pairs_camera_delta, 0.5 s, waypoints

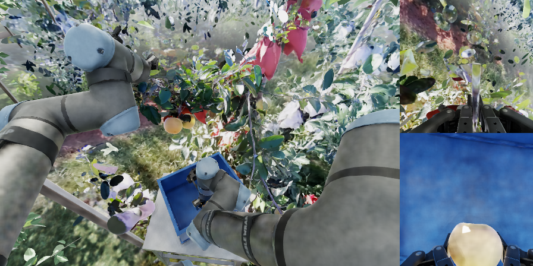R 34 323 790, 3 68 73, 81 -45 38, 65. L -166 -192 594, 8 -15 99, 62 -77 -17, 10. Camera 1755, -4 -68 -73

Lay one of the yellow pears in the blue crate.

R: position x=+1 y=+14 z=+15 rotation rx=-0.1 ry=+0.2 rz=-0.1 grip=-40 | L: rotation rx=+0.4 ry=+0.5 rz=-0.1 grip=-10
